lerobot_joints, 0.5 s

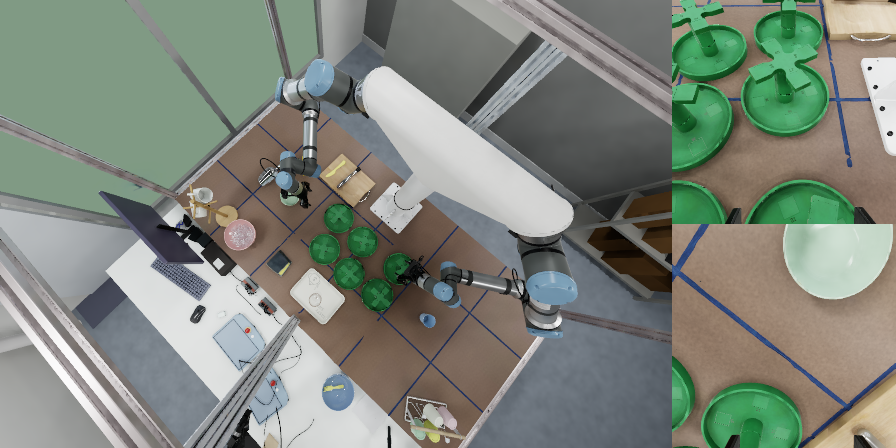R joints 57 -92 119 -86 144 95, 372 -425 203, -20 25 -95, -77 -64 0, 88. L joints -35 -91 -119 -135 -123 10, 320 241 202, 0 -52 -86, -100 1 0, 88. Camera 554 -51 1503, -13 -12 -98, -67 74 0
{"right_j1.pos": 56.6, "right_j2.pos": -91.7, "right_j3.pos": 118.8, "right_j4.pos": -86.3, "right_j5.pos": 143.5, "right_j6.pos": 94.6, "right_grip.pos": 100, "left_j1.pos": -35.3, "left_j2.pos": -90.9, "left_j3.pos": -119.2, "left_j4.pos": -134.7, "left_j5.pos": -123.3, "left_j6.pos": 9.5, "left_grip.pos": 100}

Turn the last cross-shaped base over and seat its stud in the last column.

{"right_j1.pos": 56.6, "right_j2.pos": -91.7, "right_j3.pos": 118.8, "right_j4.pos": -86.3, "right_j5.pos": 143.5, "right_j6.pos": 94.6, "right_grip.pos": 100, "left_j1.pos": -35.1, "left_j2.pos": -91.0, "left_j3.pos": -119.2, "left_j4.pos": -134.4, "left_j5.pos": -123.1, "left_j6.pos": 9.5, "left_grip.pos": 100}
